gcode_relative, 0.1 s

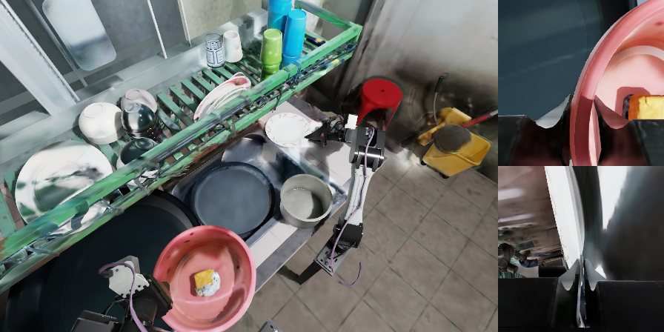R 390 -562 22, 91 25 -33, -32 -8 -94, 3. L 290 279 270, 60 -45 -66, -40 -88 24, 20. Camera 72 188 966, 37 -39 -84, -73 -68 0

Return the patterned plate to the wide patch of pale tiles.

T1 G91 G1 X-0.4 Y-0.4 Z0.0 A0.0 B0.0 C0.0 S0.0
T2 G91 G1 X0.0 Y0.0 Z0.0 A0.0 B0.0 C0.0 S0.0
